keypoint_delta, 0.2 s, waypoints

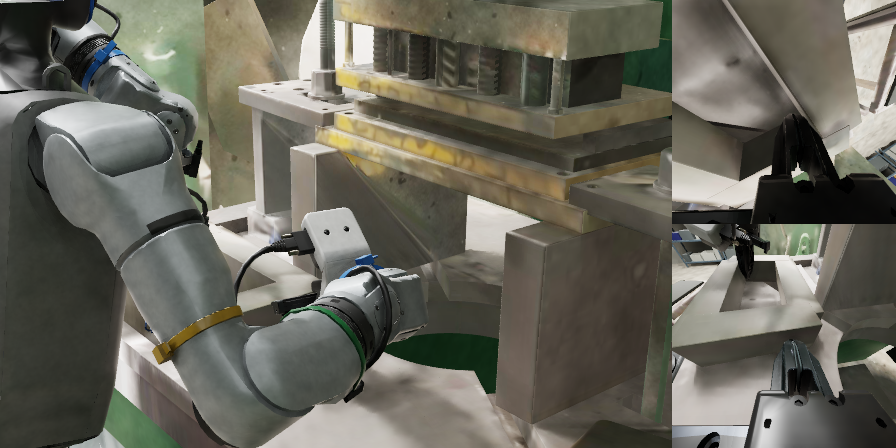R -30 390 867, -45 40 80, 88 1 48, 0. L -217 395 1002, -25 97 -4, -97 -25 -6, 0. Camera 421, 0 32 95, 100 0 0

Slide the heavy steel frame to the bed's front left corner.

R486498521488495494487495496 L484503518496499501495500503
